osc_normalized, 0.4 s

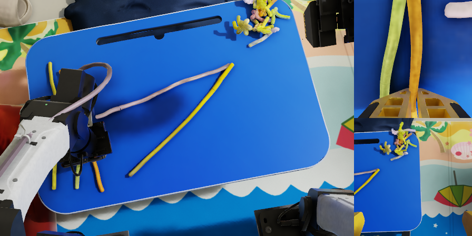R 269 -271 303, 46 -1 -89, 1 -100 1, 94. L 205 177 12, 1 0 -100, 9 -100 0, 4. Camera 5 2 847, 28 -1 -96, -15 -99 -4

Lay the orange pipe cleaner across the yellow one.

[0.000, 0.000, 0.000, 0.000, 0.000, 0.000, -1.00, 0.050, -0.026, 0.212, -0.014, -0.042, 0.000, 1.00]
